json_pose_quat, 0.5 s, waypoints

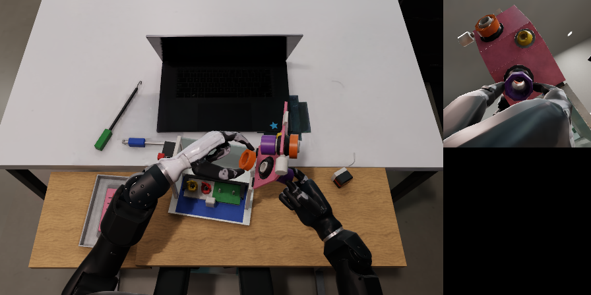R 453 -127 162, 18 72 68, 88 20 -44, 34, tips 10 90 163, 11 146 178, -5 101 117, -19 108 113, -38 117 110. L 461 -35 210, -19 -94 -29, 85 -30 43, 40, tips 10 98 159, 11 161 162, 26 112 111, 34 109 111, 57 108 108. Camera 133 -19 880, 47 4 -88, 9 -100 0
{"right": {"position": [0.453, -0.127, 0.162], "rotation": [0.763, -0.379, -0.136, -0.506], "gripper": 0.034, "thumb": [0.010, 0.090, 0.163], "index": [0.011, 0.146, 0.178], "middle": [-0.005, 0.101, 0.117], "ring": [-0.019, 0.108, 0.113], "little": [-0.038, 0.117, 0.110]}, "left": {"position": [0.461, -0.035, 0.210], "rotation": [0.475, 0.721, 0.351, -0.363], "gripper": 0.040, "thumb": [0.010, 0.098, 0.159], "index": [0.011, 0.161, 0.162], "middle": [0.026, 0.112, 0.111], "ring": [0.034, 0.109, 0.111], "little": [0.057, 0.108, 0.108]}}

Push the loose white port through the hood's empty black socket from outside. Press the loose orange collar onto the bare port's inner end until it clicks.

{"right": {"position": [0.453, -0.122, 0.166], "rotation": [0.766, -0.373, -0.142, -0.504], "gripper": 0.000}, "left": {"gripper": 0.000}}
